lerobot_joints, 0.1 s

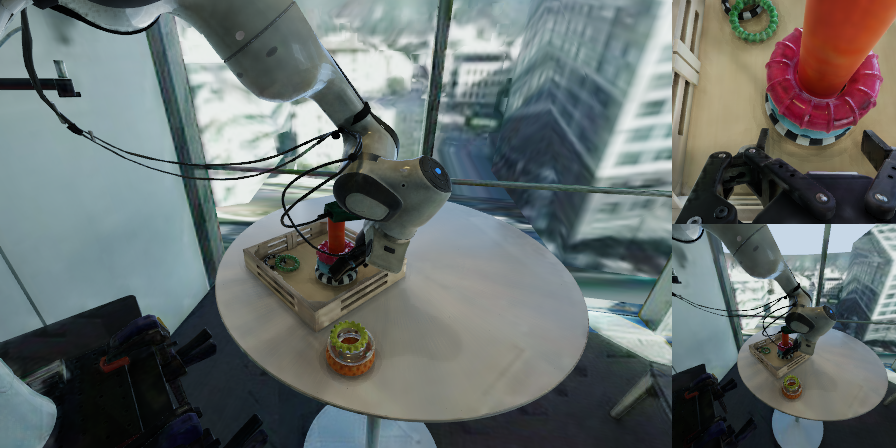R joints 0 43 -9 -103 51 125 44, 609 15 43, -3 56 -83, 100 3 -2, 87. Camera 207 -444 489, 55 69 -47, 78 -62 0
{"j1.pos": -0.5, "j2.pos": 42.7, "j3.pos": -9.4, "j4.pos": -103.0, "j5.pos": 50.5, "j6.pos": 124.8, "j7.pos": 44.3, "grip.pos": 99}

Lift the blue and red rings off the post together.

{"j1.pos": -0.1, "j2.pos": 42.9, "j3.pos": -8.6, "j4.pos": -103.8, "j5.pos": 52.3, "j6.pos": 126.9, "j7.pos": 44.0, "grip.pos": 100}
